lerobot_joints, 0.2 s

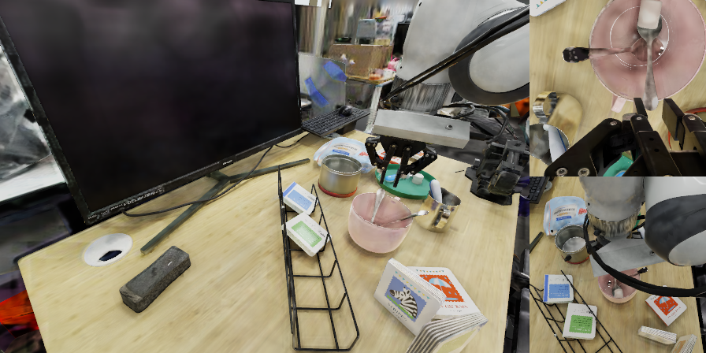R joints 11 1 -11 -139 -7 142 78, 488 -22 145, 2 -9 -100, 96 29 0, 23. Camera 372 522 439, 57 -63 -53, -73 -68 3
{"j1.pos": 10.7, "j2.pos": 1.0, "j3.pos": -11.5, "j4.pos": -139.4, "j5.pos": -7.4, "j6.pos": 142.0, "j7.pos": 78.4, "grip.pos": 26}

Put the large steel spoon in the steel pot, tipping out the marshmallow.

{"j1.pos": 11.0, "j2.pos": 1.7, "j3.pos": -11.2, "j4.pos": -139.8, "j5.pos": -7.7, "j6.pos": 143.2, "j7.pos": 80.3, "grip.pos": 27}
